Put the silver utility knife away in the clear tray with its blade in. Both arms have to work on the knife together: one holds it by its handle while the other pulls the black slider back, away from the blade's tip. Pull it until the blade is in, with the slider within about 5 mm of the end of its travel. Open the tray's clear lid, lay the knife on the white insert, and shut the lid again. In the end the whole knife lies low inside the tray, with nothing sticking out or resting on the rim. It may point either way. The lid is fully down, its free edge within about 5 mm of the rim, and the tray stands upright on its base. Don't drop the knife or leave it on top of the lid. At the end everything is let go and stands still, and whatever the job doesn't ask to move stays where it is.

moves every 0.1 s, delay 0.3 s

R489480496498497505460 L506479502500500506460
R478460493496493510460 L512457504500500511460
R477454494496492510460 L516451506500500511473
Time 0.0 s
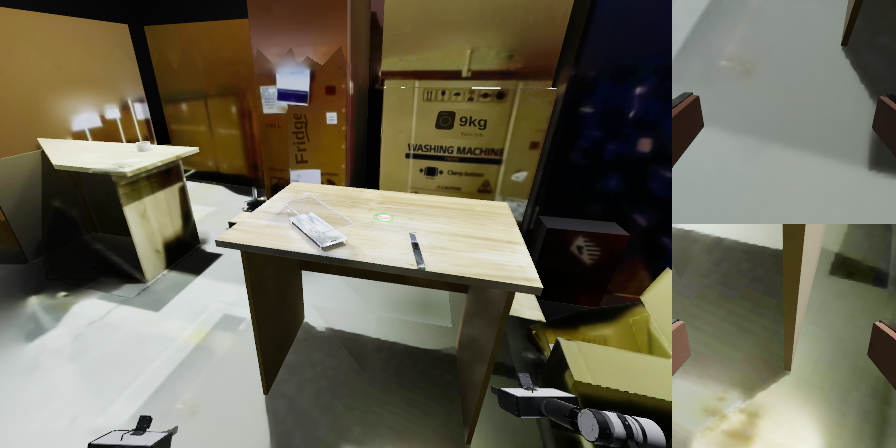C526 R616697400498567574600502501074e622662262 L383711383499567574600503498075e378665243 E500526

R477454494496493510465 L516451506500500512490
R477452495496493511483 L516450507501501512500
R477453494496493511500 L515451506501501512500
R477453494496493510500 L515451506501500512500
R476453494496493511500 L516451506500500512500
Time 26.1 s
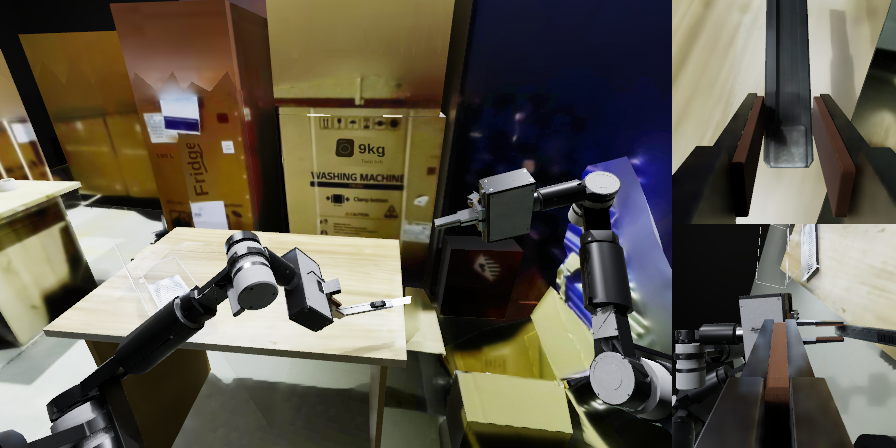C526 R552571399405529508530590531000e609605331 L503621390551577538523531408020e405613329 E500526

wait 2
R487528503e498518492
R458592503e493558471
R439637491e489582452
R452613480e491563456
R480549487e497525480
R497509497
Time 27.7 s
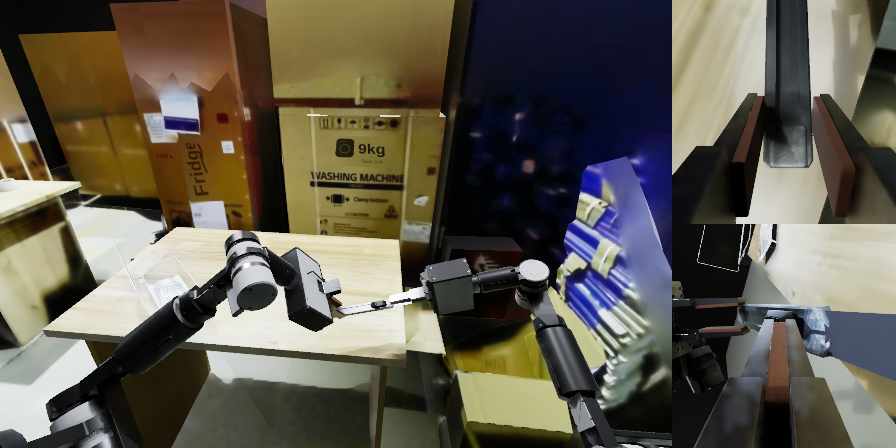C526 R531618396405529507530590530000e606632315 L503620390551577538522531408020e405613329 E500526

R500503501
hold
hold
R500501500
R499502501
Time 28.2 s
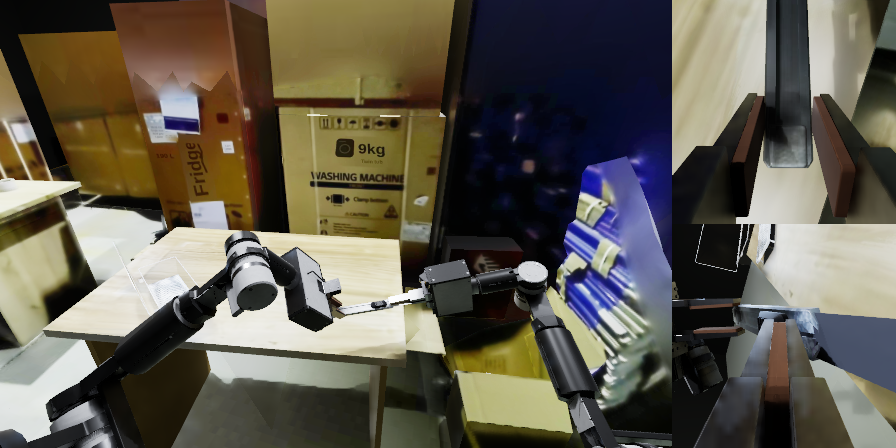C526 R531619396405529507530590531000e606632315 L503620390551577538522531408020e405613329 E500526

R499503501
R500502501
R500500500
R500500500
hold
hold
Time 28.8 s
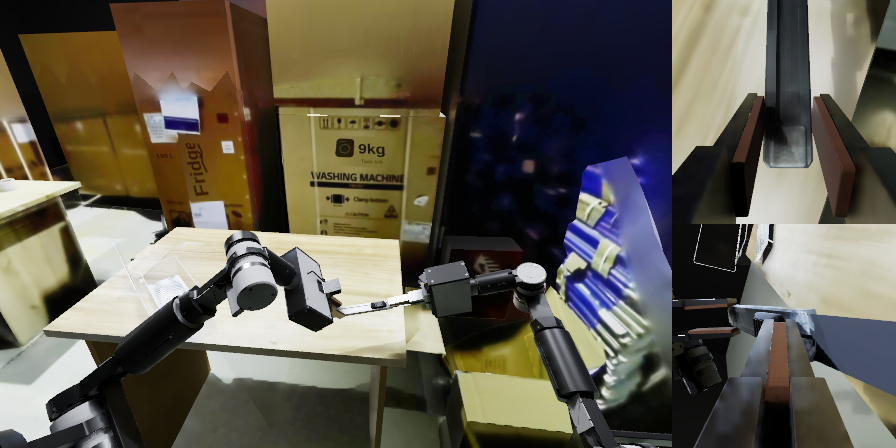C526 R531620397405529507530590531000e605632315 L503620390551577539522531408020e405613329 E500526

R483499496e491501498
R452497487e474503494
R448496484e471503493
R475498491e486500497
R495499498
hold
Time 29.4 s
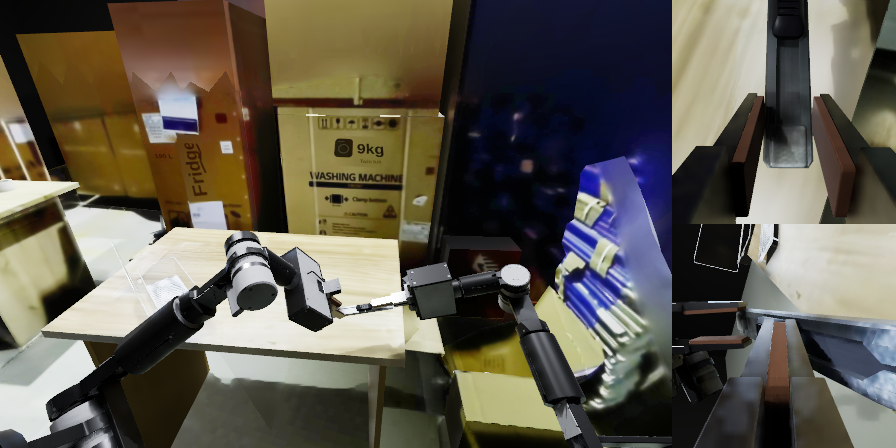C526 R518619394405529508530590530000e600633313 L503621390551577539522531408020e405613329 E500526

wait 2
R499500500
R498500499
R498500499
R498500500
hold
R499500499
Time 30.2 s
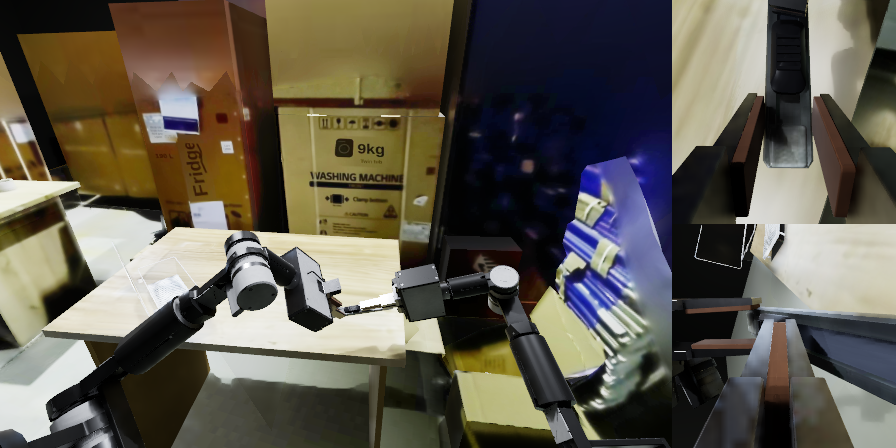C526 R514619392405529507530590531000e596634312 L503621390551577539522531408020e405613329 E500526

R498500499
R497500499
R498500499
R498500500
R498500500
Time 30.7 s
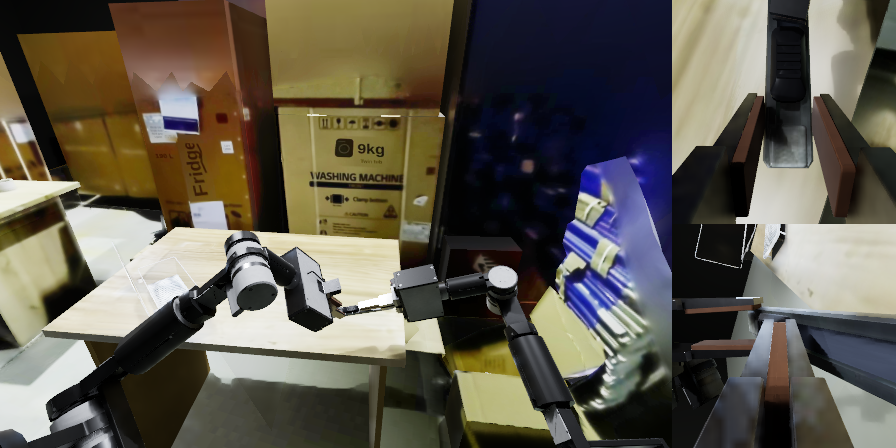C526 R513619392405529507530590531000e596634312 L503621390551577539522531408020e405613329 E500526

R498499499
R497499499
R500500500
R500500500
R500500500
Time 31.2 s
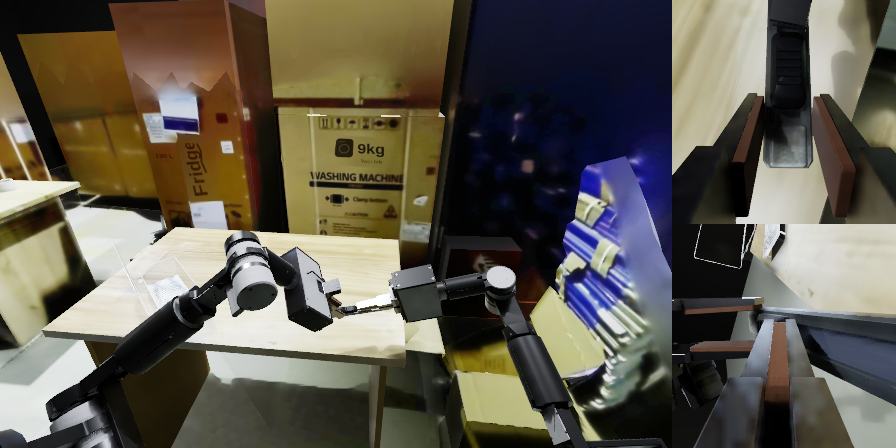C526 R512619392405530508531590531000e595634312 L503621390551577539522532408020e405613329 E500526

R501500500
R502499500
hold
R503495499
R506491499
R518479504500500500528
R528467508500500500528
R531464510501501500513
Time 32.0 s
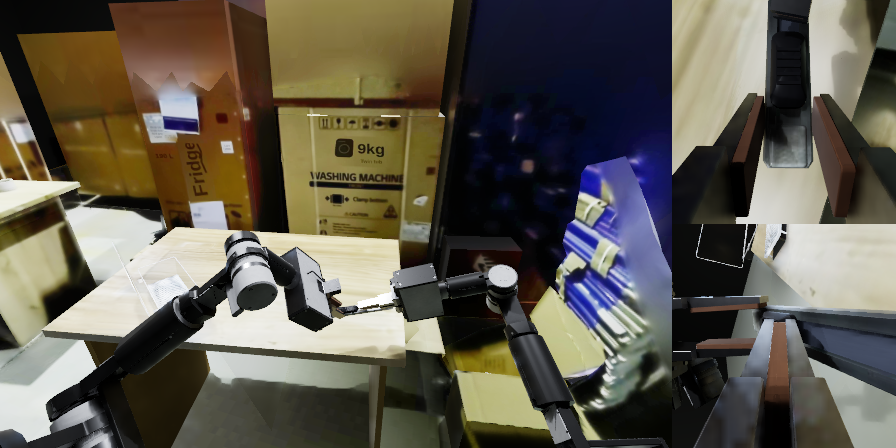C526 R513618391405530507530590530000e597633313 L503621390551577539522531408020e405613329 E500526

R531464510
R530464510
R530464510
R518478506
R504494502
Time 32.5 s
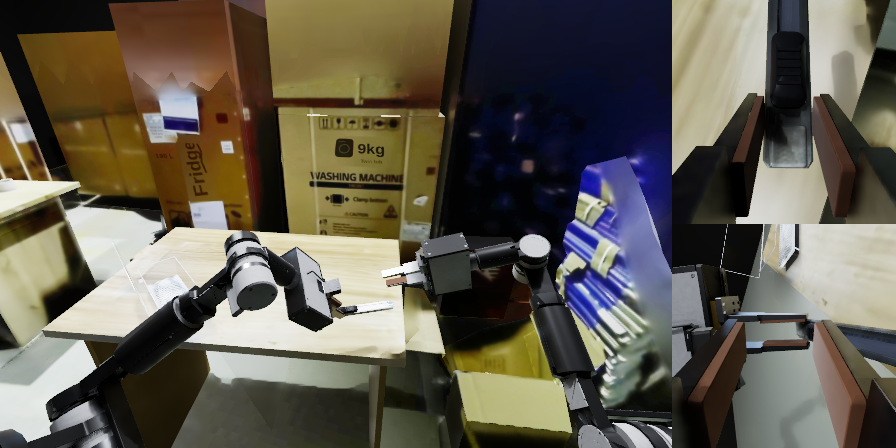C526 R530599396405530508531590531028e604625320 L503621390551577539522531408020e405613329 E500526

hold
hold
L497499504499498500490e500499500
L488497515499492499490e500499500
L475495529499485498490e499500500
L463494539498478497490e499500500
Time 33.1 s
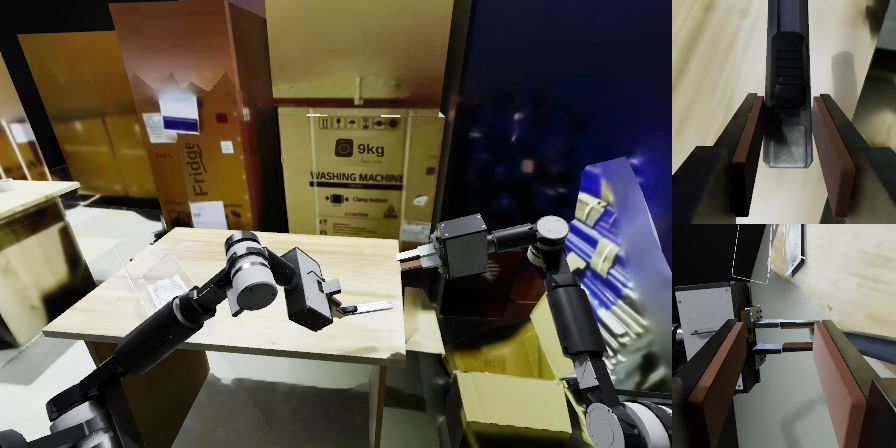C526 R534593397405530508531590531028e607620324 L503620390551577539523531408020e405613329 E500526

L451494546497471496490e499500499
L439494549496466495490e500500499
L429495547496463493490e500501499
L420497543497460493490e499502498
L414500536497458493490e499501499
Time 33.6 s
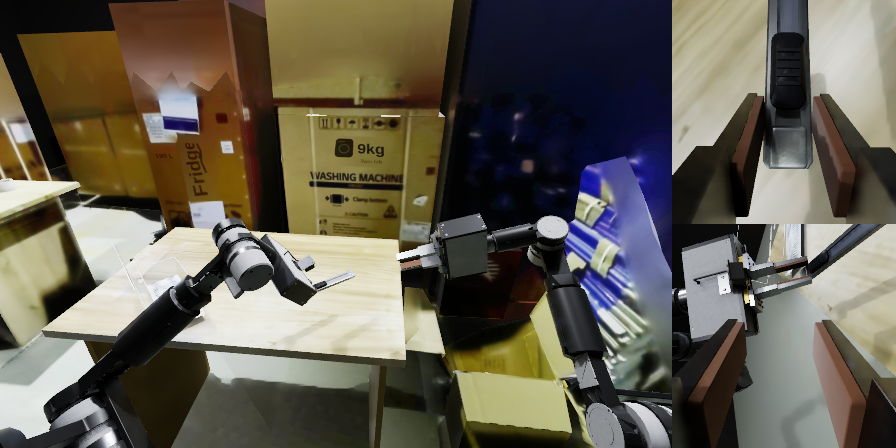C526 R534593397405530508531590531028e607620324 L483618410536576554560525424020e405613329 E500526

L412502527498458492490e499501499
L413505518499458492490e500502498
L416507508499460493490e501502498
L423508500500463494490e501501499
L432508495500466495490e500501499
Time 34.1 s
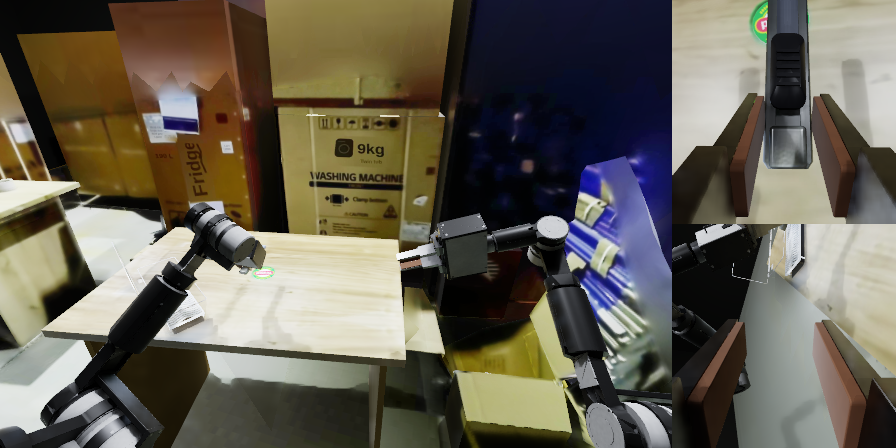C526 R534593397405530508531590531028e607620324 L436617430497577564599510492020e405614328 E500526

L443508491500470496490e501500499
L455507490501476497490e501501499
L468505491501483499490e500502499
L482503494500491499490e500501499
L494502498e500500500
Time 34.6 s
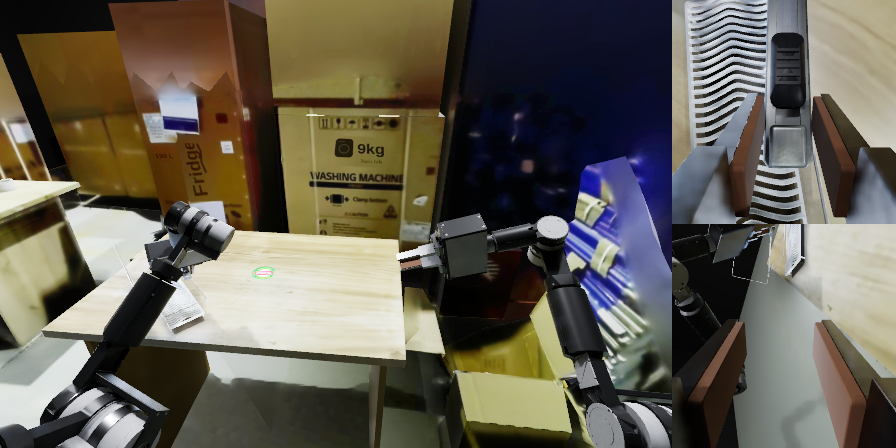C526 R534593397405530508531590531028e607620324 L396622428464579550581500559020e405614328 E500526

hold
hold
hold
hold
L501514502501499501490e492506498
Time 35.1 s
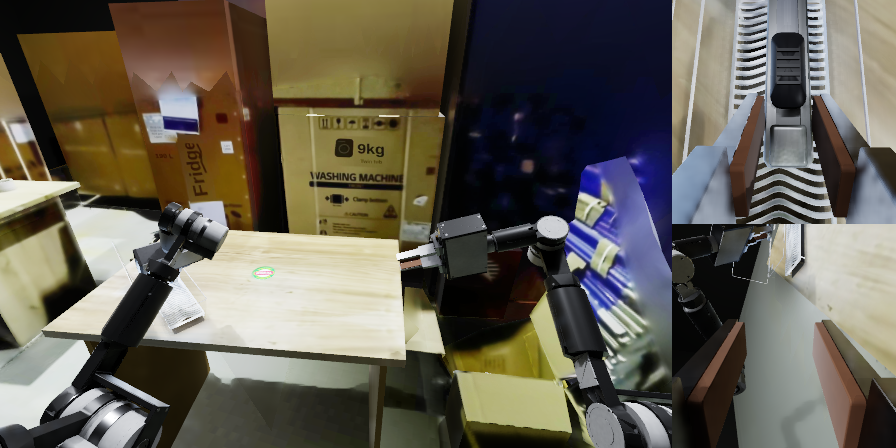C526 R534593397405530508531590531028e607620324 L391623427461579547576499565020e403616327 E500526

L503543504e475518493
L502550501499499500490e472518492
L498524498e487508496
L499504499
hold
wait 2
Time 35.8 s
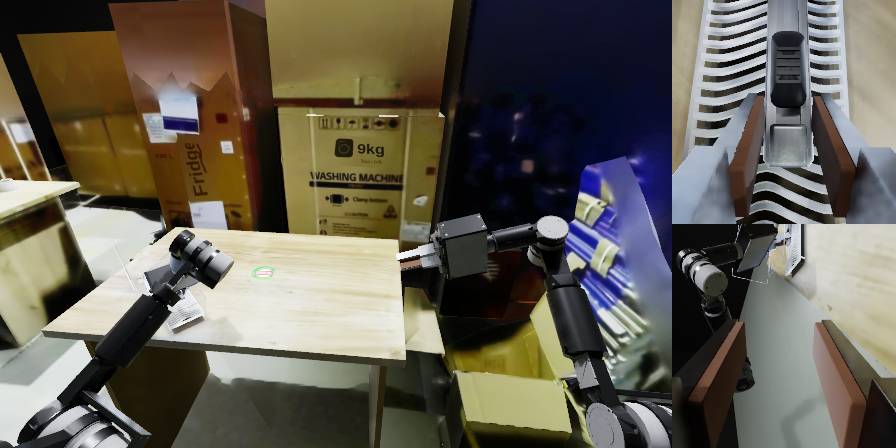C526 R534593397405530508531590531028e607620324 L392638428460579547575499566020e397621325 E500526

L500500500
L500501500
L500502500
L500502500
L500502500
L500502500e492500501
L499502500e491499501
L498501500
L500502500
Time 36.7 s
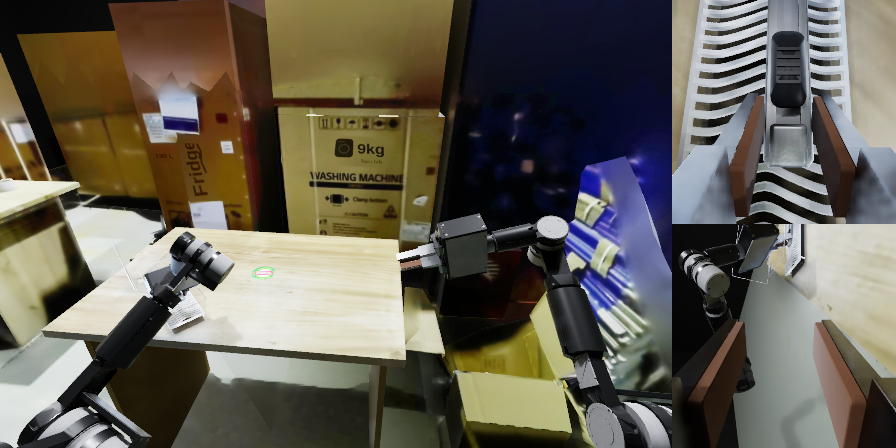C526 R534593397405530508531590531028e607620324 L393639428460579546575499566020e396621325 E500526

L500502500
L500500500
L500500500
hold
hold
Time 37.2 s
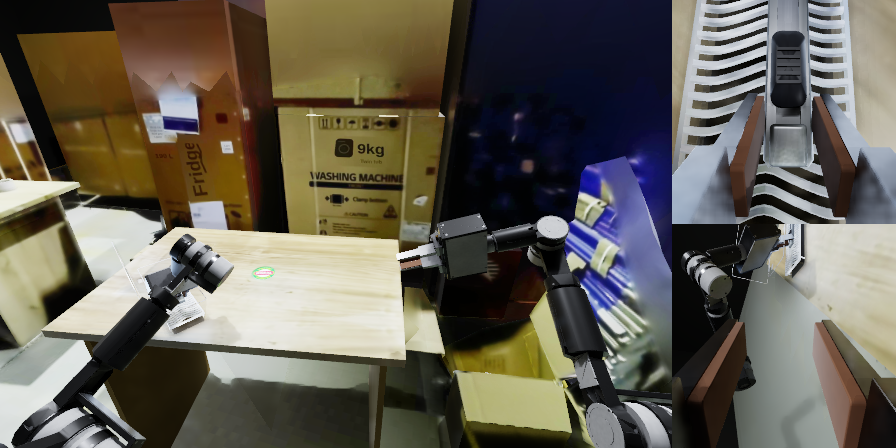C526 R534593397405530508531590531028e607620324 L392640428460579547575499566020e395621325 E500526

L500500500500500500514
L500500500500500500510
L500500500500500500505
hold
hold
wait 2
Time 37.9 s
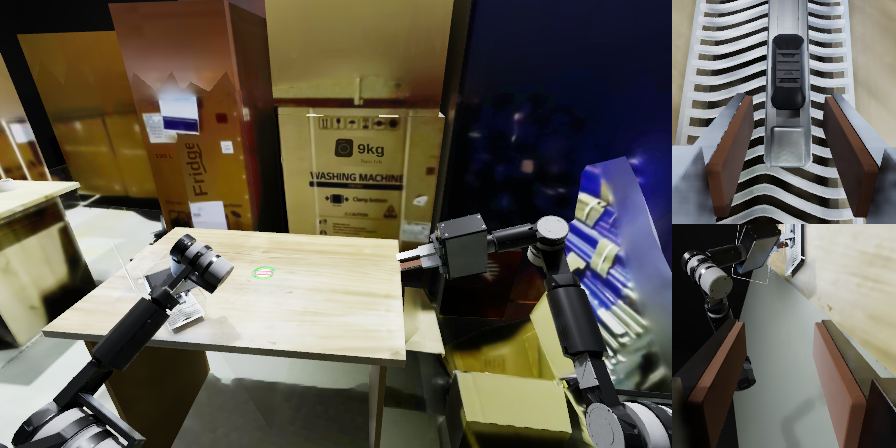C526 R534593397405530508531590531028e607620324 L392640428460579547575499566030e395621325 E500526

L500493500
L500486500
L510476490
L519468479
L522467477
L522468478
L522468478e506489506
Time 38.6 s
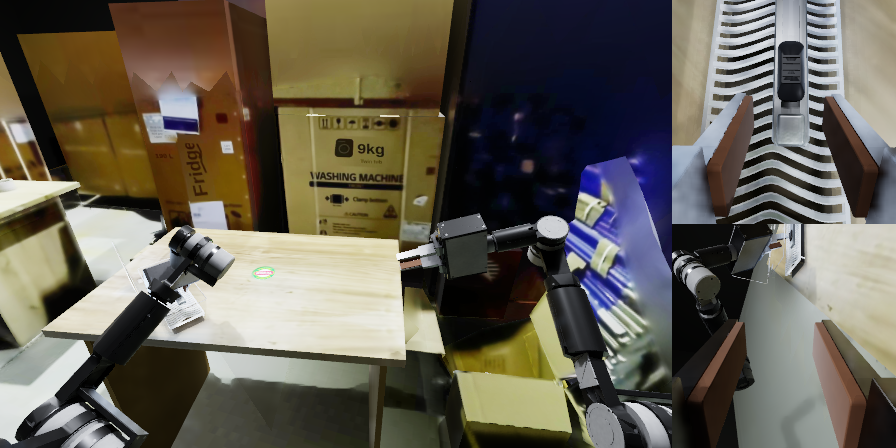C526 R534593397405530508531590531028e607620324 L395633424460579546575499566030e396619326 E500526

L522467477e505487508
L522467478
L523467478
L522467477
L522467477e509480508
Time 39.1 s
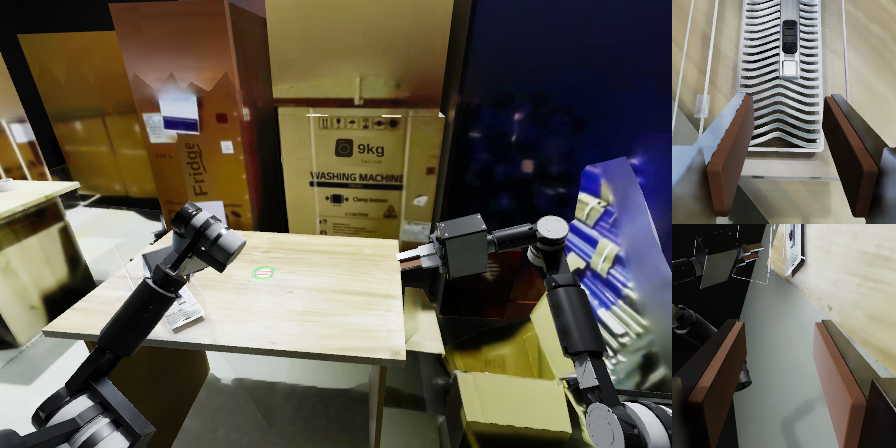C526 R534593397405530508531590531028e607620324 L407615411460579546575500566030e402614328 E500526

L513481488e501487506
L502495499
hold
hold
L499501500e500503499
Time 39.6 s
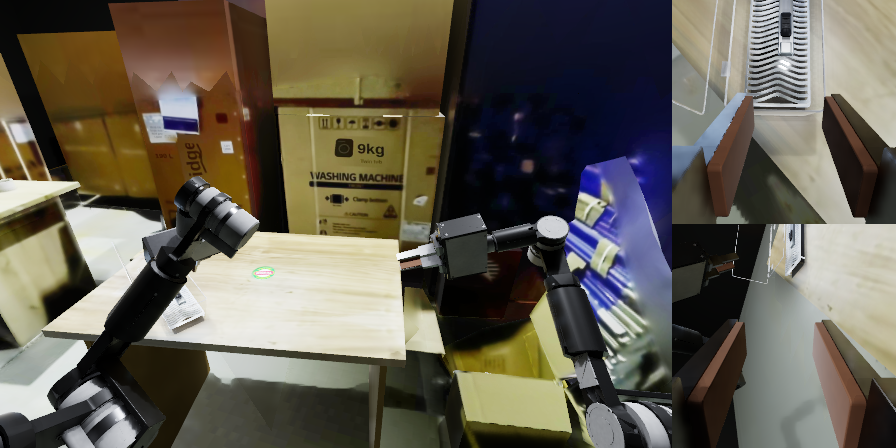C526 R534593397405530508531590531028e607620324 L416602401460579547575499566030e407608331 E500526

L497504500503500501500e501511495
L494508498506500503500e501523488
L491513495508501504500e502532483
L488514491509500504500e502538477
L485514486510499504500e502539474
L483513482510499505500e502540470
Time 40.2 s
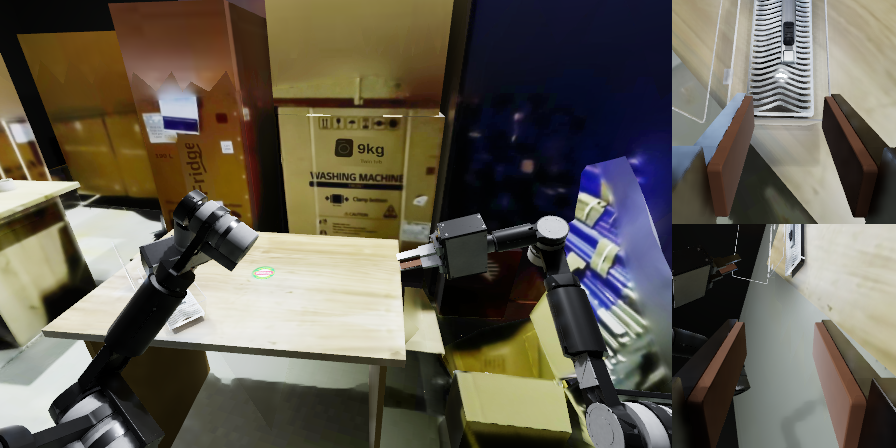C526 R534593397405530508531590531028e607620324 L414604400458574552575497566030e408614327 E500526

L480512478508498505500e503537469
L479509477507497505500e503532470
L481507477506497504500e502527472
L485506481504498503500e502520478
L491503489502498502500e501511487
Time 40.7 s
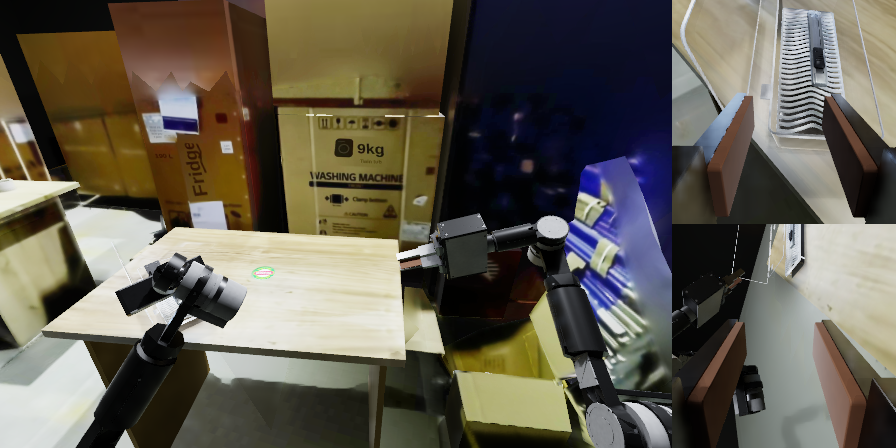C526 R534593397405530508531590531028e607620324 L402610390448557564573491567030e409635312 E500526

L497501496e501503496
hold
hold
hold
hold
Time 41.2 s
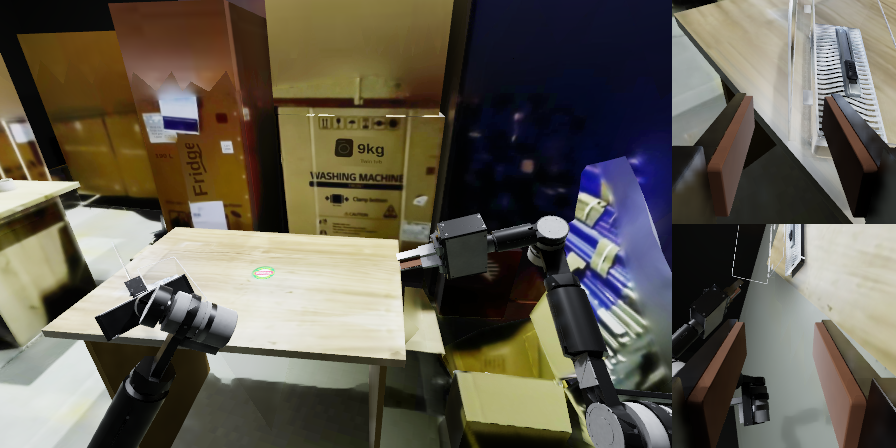C526 R534593397405530508531590531028e607620324 L398611385445553565572490569030e409642305 E500526

L496500504500500500495
L492500508500500500495
L491500510e480496509
L491499510e477495511
L490498510
L491499509
L499498508498504506489
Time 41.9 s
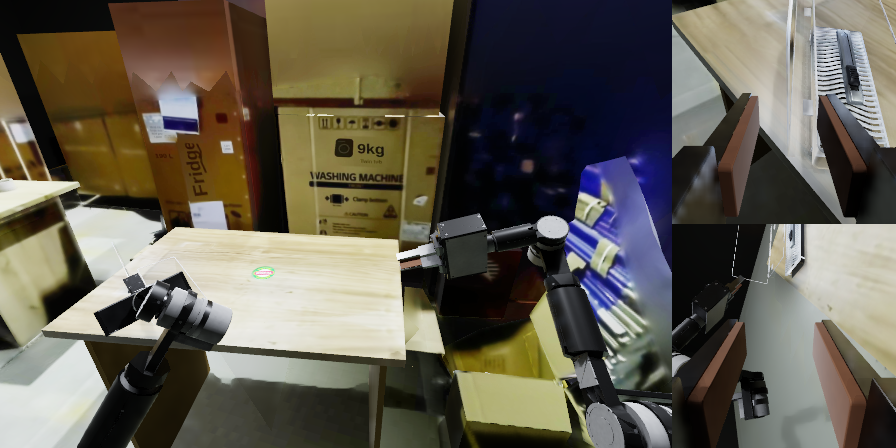C526 R534593397405530508531590531028e607620324 L395611389445553565572490569025e405641307 E500526

L506498508495507512489e481495508
L508499508495507513500e481493509
L508497509495507513500
L508499508494507513500
L508500508495507513500
